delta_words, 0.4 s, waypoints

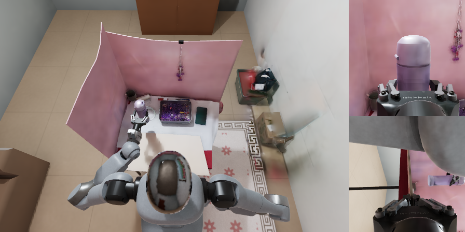R 80 1290 249, -74 0 67, 0 -100 0, 5. L -212 1027 592, 10 15 98, 99 0 -10, 69. Camera 1294, 0 88 47, 100 0 0

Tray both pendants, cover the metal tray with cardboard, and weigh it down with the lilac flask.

R up 29 tipaway 0 close 5 L right 0 tipaway 0 close 41
